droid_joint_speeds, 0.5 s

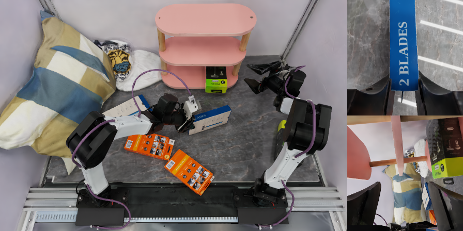R joints -18 108 58 37 -50 81, 480 -302 187, 84 53 -13, -12 -5 -99, 77. L joints -43 104 57 11 24 17, 296 -53 79, 26 -81 -53, -95 -31 0, 27. Camera -175 -3 944, 51 3 -86, 0 -100 -3

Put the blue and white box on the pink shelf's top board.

[0.00, 0.00, 0.00, 0.00, 0.00, 0.00, 0.09, 0.22, -0.46, 0.00, 0.05, 0.18, -0.83, 1.00]
